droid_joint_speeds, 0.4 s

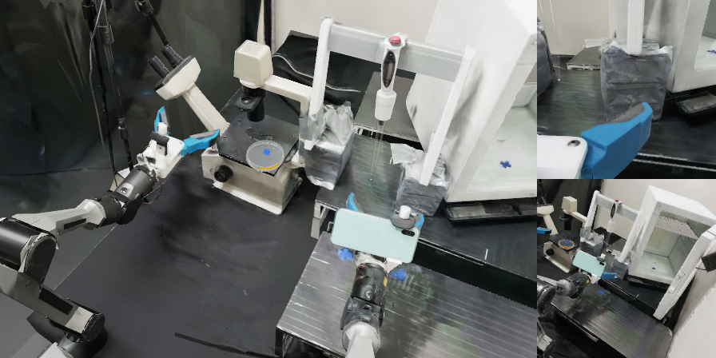R joints 11 77 -30 6 -37 132, 463 80 211, 99 9 -10, 9 -100 1, 136. Camera -210 14 1014, 58 31 -75, 47 -88 0

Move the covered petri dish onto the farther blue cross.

[0.37, -0.11, -0.05, 0.41, 0.18, -0.33, 0.06]
